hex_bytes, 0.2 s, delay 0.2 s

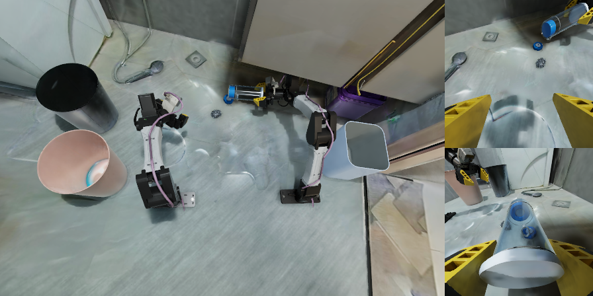R 265 912 641, -97 23 11, 14 10 99, 74. L -128 847 484, 42 64 64, 84 1 -55, 93. Camera 1045, 9 93 35, 100 -10 0

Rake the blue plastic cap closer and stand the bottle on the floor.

7CE6987C984177982B77680080080080080080000A
